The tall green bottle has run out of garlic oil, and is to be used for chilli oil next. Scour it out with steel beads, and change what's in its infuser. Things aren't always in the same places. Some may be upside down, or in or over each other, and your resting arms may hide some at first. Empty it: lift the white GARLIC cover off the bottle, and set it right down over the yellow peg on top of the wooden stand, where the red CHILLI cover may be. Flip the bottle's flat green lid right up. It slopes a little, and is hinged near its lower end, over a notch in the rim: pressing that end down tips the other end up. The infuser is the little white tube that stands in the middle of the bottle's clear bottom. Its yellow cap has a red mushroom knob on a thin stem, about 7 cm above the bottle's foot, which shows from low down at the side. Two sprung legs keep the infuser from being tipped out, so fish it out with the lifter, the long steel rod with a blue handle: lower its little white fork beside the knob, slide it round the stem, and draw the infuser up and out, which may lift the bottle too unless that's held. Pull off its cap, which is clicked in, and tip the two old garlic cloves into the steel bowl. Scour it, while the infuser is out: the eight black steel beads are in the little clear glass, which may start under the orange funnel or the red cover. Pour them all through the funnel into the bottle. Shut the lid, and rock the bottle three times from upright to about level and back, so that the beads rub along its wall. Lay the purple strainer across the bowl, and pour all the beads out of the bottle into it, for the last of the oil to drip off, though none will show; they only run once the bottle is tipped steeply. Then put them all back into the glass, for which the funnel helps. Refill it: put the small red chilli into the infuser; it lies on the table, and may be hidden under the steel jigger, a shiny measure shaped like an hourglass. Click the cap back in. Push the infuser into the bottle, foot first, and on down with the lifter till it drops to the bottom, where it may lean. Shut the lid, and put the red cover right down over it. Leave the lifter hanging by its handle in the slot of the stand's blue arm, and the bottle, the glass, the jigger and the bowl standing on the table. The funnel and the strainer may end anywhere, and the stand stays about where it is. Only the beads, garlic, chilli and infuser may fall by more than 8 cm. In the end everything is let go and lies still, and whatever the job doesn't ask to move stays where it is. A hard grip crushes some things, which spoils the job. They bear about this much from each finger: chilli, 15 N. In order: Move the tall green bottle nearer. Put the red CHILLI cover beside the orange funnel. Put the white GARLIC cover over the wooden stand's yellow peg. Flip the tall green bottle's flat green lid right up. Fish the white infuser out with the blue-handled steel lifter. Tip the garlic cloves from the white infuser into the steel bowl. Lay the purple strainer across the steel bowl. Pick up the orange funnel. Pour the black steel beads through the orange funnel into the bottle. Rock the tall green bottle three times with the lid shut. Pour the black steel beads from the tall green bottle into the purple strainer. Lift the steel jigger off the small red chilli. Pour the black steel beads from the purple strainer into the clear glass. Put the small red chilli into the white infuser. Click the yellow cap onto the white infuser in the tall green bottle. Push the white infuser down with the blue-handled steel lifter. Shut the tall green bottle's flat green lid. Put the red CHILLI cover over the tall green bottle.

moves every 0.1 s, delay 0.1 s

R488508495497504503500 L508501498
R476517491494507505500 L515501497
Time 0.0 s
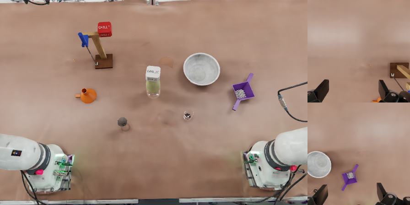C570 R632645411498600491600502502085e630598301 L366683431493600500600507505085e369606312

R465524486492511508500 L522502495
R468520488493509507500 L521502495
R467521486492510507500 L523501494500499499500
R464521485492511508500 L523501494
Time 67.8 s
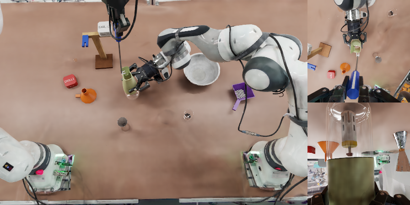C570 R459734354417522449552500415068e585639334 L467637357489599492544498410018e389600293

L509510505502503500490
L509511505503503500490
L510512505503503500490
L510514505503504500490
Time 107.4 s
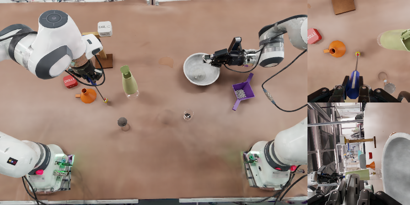C570 R558728390400502497502598479026e630620337 L431697344498600500599502486018e364597251

R499499499429502497490 L499507500
R499498499429502497490 L499509500
R499498499429502497490 L499510500
R499498498429501497490 L500511500
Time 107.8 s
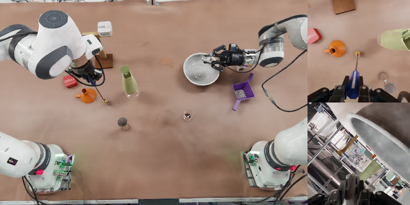C570 R558728390400502498503558419026e630620337 L430698344497600500599503486018e364597251

R499498498429501497490 L501511501
R490494489447496492490 L501510502
R480490480465489487490 L502509502
R470488470481483484490 L502508503
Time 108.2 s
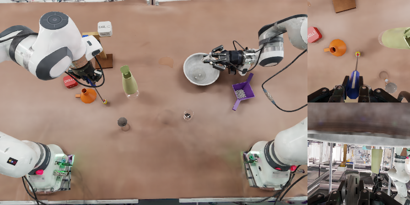C570 R556728390400503495505503400026e629619336 L430698343497600499599503486018e364597251

R464486464488481483490 L503507503
R467487466492483484490 L503507503
R468490465495485485490 L502507503
R470494464496487486490 L502506502
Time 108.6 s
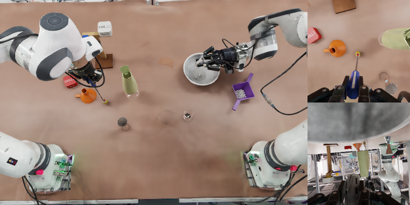C570 R545724381404515478521493402026e623615331 L430699344498600500599502486018e364597251

R470496462497487486490 L502504501
R480498468497490489490 L502502501
R479499467498491489490 L502501501
R478500466498491489490 L502500501
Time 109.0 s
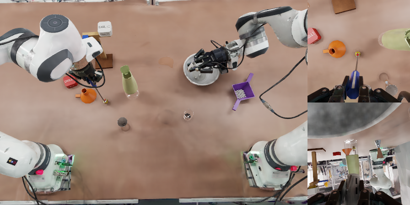C570 R535723374408522468530490405026e619612326 L430700344498600500599502486018e364597252

R474501462499490488490 L502500501
R481500468499492489490 L502499501
R480500467500492489490 L502498501
R479501466500492489490 L502498501
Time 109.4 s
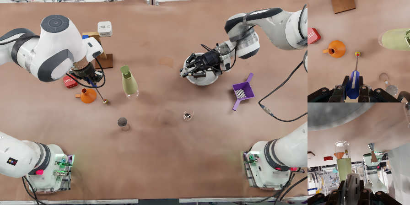C570 R526724366412528462536488408026e615611324 L430701344498600500599502486018e364597252

R476502463501491489490 L502498501
R483502469501493491490 L501498501
R481503469501493491490
R480504468502493490490
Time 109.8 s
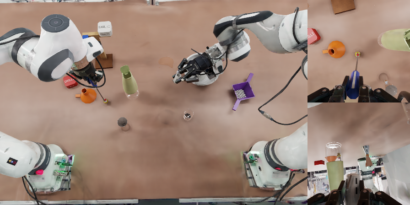C570 R518725358416533456542488410026e611610321 L430700344498600500599502486018e364597252

R476506466502493490490
R483504472502494491490
R481505472503494491490 L499500497
R479507472504494491490 L498500495
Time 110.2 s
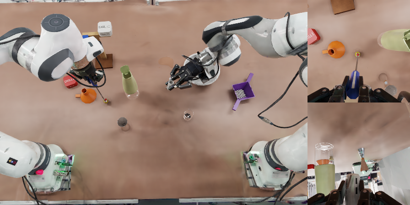C570 R510727350421538452547488412026e608609319 L431700344498600500599502486018e365596252

R475509470504493491490 L498500493
R481506476503495493490 L498500493
R478508477504495493490 L497500492
R476512478504495493490 L496499490
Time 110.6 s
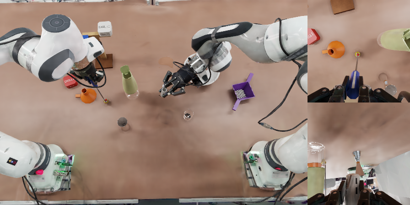C570 R502729341425544450551489415026e604609316 L431700344498600500599502485018e365596252

R471515476505495493490 L495499489
R477513481503496494490 L495499489
R475518481504496495490 L495499489
R474523482505496495490 L494499487
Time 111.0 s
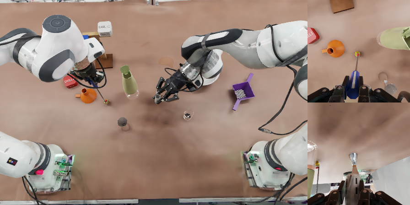C570 R495732334429549449555492417026e600610315 L431701343498600500599502485018e365596252

R471528480506496496490 L493499486
R476523485505496497490 L493499487
R477528485506496498490 L492498487
R477533488507497499490 L491498486
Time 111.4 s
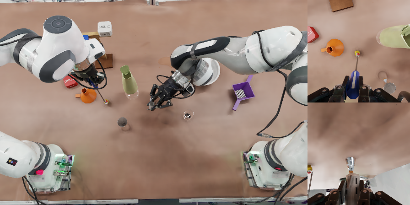C570 R489739327433554449558494418026e595613316 L432701342498600499599502485018e364597252

R477537488508497500490 L490498484
R480541490507497500490 L490498483
R485541494505498500490 L490498483
R489538498503499500490 L489498484
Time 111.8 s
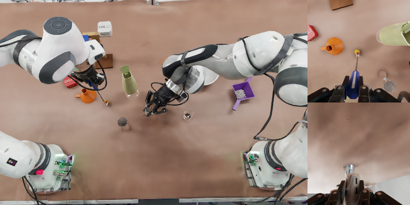C570 R484749323435557450560498420026e590618318 L432701340498600499599502485018e364597251

R492528502 L489499486
R494523503 L489499486
R494519504 L490499486
R495517503 L490499486
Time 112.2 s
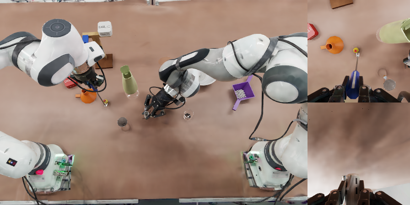C570 R483757323435557450560498420026e586623322 L431701339498600499599502485018e363597250

R496515503 L490498487
R497515503 L490498488
R497512502 L490498488
R497512502 L491499489
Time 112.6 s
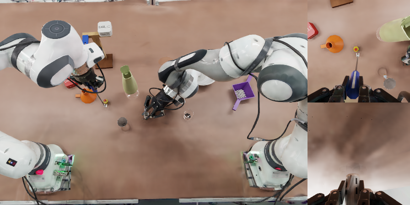C570 R483760323435557450560499420026e585626323 L431701338497600499599502485018e363597249

R497512502 L491499490
R497512502 L491499490
R497510502 L491499491
R498508502 L492498492
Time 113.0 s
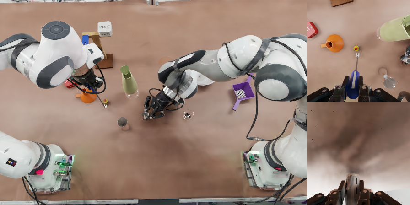C570 R483762323435557450560499420026e584627324 L431701337497600499599503485018e362598247

R498506502 L494498494
R498504502 L497497497
R498504502 L499498499
R498504502
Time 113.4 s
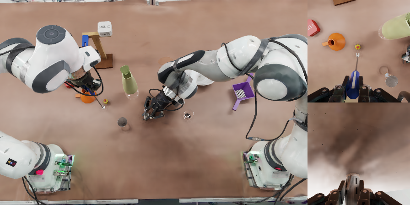C570 R483763323435557450560499420026e584628324 L429700335498600501599502486018e360599244

R498504502 L502501502
R499504501 L502502502
R500504501 L502502502
R501504501 L502502502
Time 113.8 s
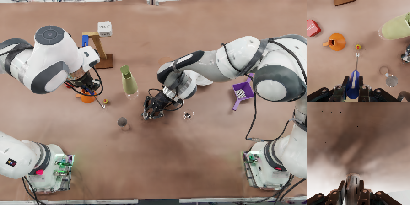C570 R482763323435557451560500420026e583628324 L429700335498600501599502486018e360599243

R502504501 L502502502
R502504501 L502502502
R502504501 L502502502
R502504501 L502501502
R502504501 L502500502
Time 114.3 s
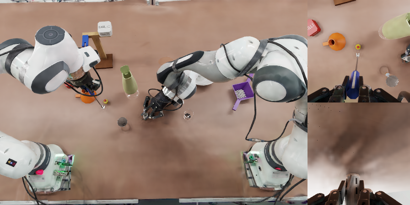C570 R482763323435558451560500420026e583628324 L428701335497600500599503486018e360599244

R502504501 L502499503
R502504501 L503498503
R502504501 L502497503
R502504501 L502498502
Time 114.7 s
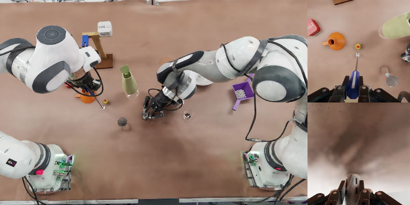C570 R482763323435558451560500420026e583628324 L429701335497600500599502486018e360599244

R502504501
R502504501
R502504501
R502504501
R502504501501500500524
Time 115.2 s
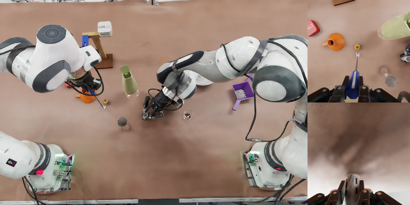C570 R482763323435558451560500420026e583628324 L429700335498600500599502486018e360599245

R502504501501500500524
R502504500501500499524
R501501499500500500516
R498495498
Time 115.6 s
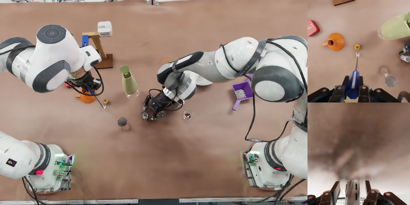C570 R483766324435559452560500420050e583629324 L429700335498600500599502486018e360599245

R496491499
R497492499
R498492498
R499493498
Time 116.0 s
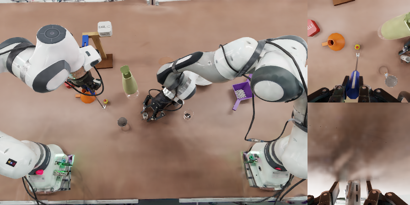C570 R482765324435559452560501420050e583629324 L429700335498600500599502486018e360599245

R500494498
R501495498
R502496499
R512476506 L499487501
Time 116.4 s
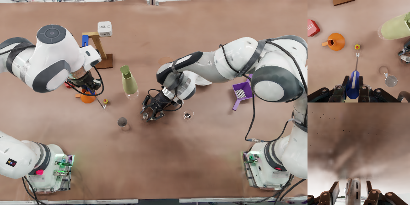C570 R481764324435558451560501420050e583628323 L429700335498600500599502486018e360599245

R522456513 L499475501
R532449517500499499500 L500468501
R541449518500499497500 L499466501
R545455516501498495500 L498467501
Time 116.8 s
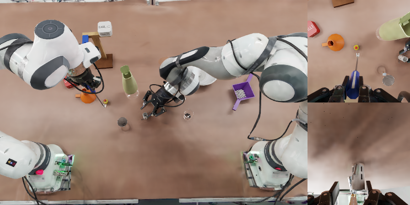C570 R484752329433556452560503420050e588622321 L431695336499600500599501486018e360599245

R538471508500498495500 L495475500
R540482506501496494500 L497480505501499502490
R544489507501495493500 L499483509
R550492511502494492500 L502484513500498502490
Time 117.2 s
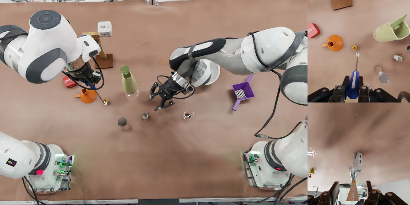C570 R494743333435559452562504422050e596613316 L433689338500600500599500487018e360599245

R542493511501496494500 L501488512500499503490
R544493512501496494500 L503491515499499503490
R546494512502496494500 L504493518499499504490
R551494514502496494500 L505493520499498504490
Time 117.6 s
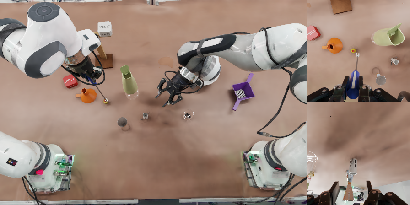C570 R505741338439562451565504424050e600610314 L434686341501600500599499489018e362598248

R542495510501497494500 L503494517499499504490
R544495511501497494500 L503495519499499504490
R546496512502496494500 L502496521500499504490
R550496514502496494500 L502496524500498504490
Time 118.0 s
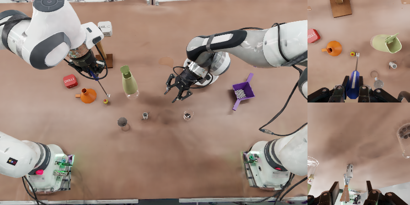C570 R516739342442565451567504426050e605607313 L436685347501600500600499491018e365596253

R542497511501497495500 L501496520500498503490
R544497512501497495500 L499497522500498503490
R546498512502496495500 L498498523500499503490
R551498514502496495500 L496498526501499503490
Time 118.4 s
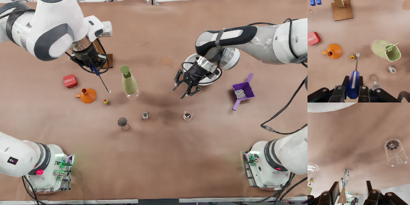C570 R526738347445567451569503427050e608605312 L437685352500600499600500494018e367595258

R543498511502496496500 L496498522501499503490
R544498512502496497500 L495498523
R546499513503495497500 L495499525501498502490
R551500514503495496500 L493499528
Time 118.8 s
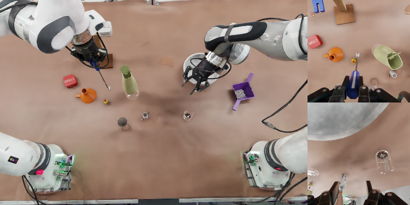C570 R537737352447569451570503429050e612604311 L436685358499600499600501495018e369595263

R543500511502496496500 L494499524
R544500512502496496495 L492500524501499502490
R546500512502495496495 L489501523
R551500515503495496500 L486502524501499502490
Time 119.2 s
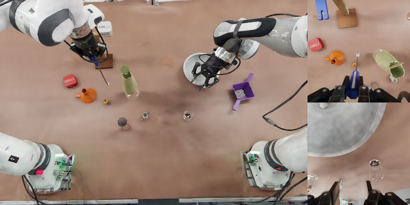C570 R548737357450571451572503430045e615603311 L434686364499600499600501498018e370595267

R542500512502496497500 L488501520
R543500514502496497500 L487502521501500502490
R545500514502495497500 L486502521501500502490
R550501517503495496500 L484503523
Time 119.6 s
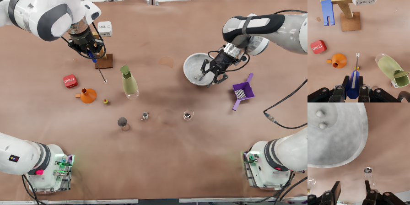C570 R560736361452573451573503432045e617603311 L430688369499600498600501502018e371594270

R541500515502495497500 L486502520
R542500517502495496500 L484503518502501501490
R544500518502495496500 L482504516
R549501520502495496500 L478506516502502502490
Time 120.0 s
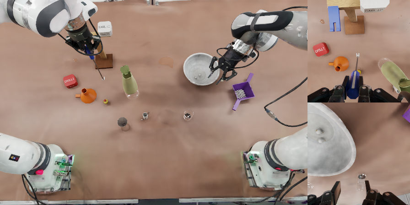C570 R571736365454575452575503434045e620603312 L427689374499600498600501505018e371595273

R541501517502496497500 L481505512501502502490
R543503518502496496500 L479507510
R545505518502495496500 L478509509501502502490
R550505520501494495500 L476510510
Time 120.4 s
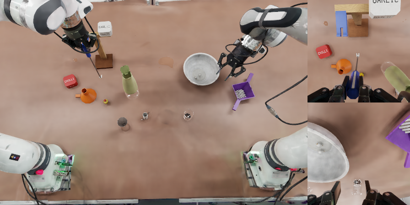C570 R582736370456577453576504435045e622603313 L422691377499600498600501507018e371595274

R542505518501495496500 L479509507502502501490
R544507520501495496500 L478510505502502501490
R546510520501495496500 L476511503502502501490
R551511522501494495500 L474512501501502502490
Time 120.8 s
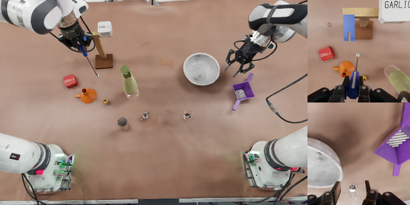C570 R592735374458579454578505437045e624603314 L417694379499600498600501510018e371595275

R543510519500495496500 L477509500501503502490
R544511520500495495500 L480508502502503502490
R546511520500494495500 L483507505502503502490
R551512522501493495500 L483507507502503502490
